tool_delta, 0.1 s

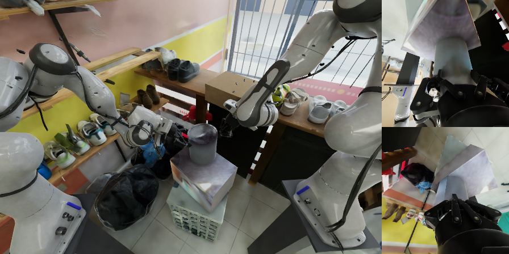R 144 653 618, -43 90 5, 7 9 -99, 0. L -20 674 609, 76 65 7, -10 1 99, 89. Camera 624, -2 69 73, 100 2 0

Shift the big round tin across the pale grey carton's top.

R499500501500500500501 L500500500500500500501
